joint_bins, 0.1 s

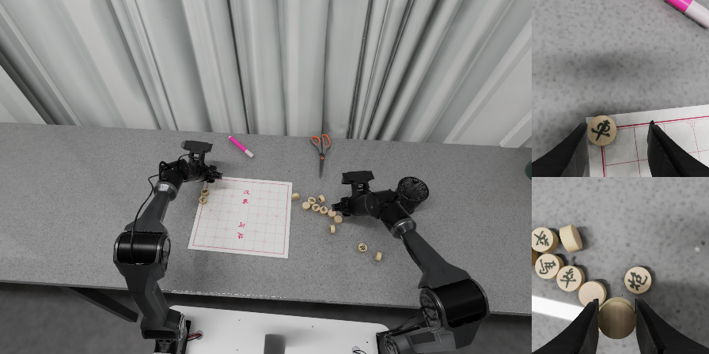R joints 18 90 -67 6 46 0, 361 -178 66, 39 20 -90, 23 -97 -12, 25. L joints 1 102 -78 -22 36 22, 470 268 56, 55 -18 -82, -18 -98 9, 40. Camera -116 43 905, 56 3 -82, 6 -100 0

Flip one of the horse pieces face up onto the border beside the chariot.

129 129 131 122 114 139 47 127 126 130 121 132 120 104
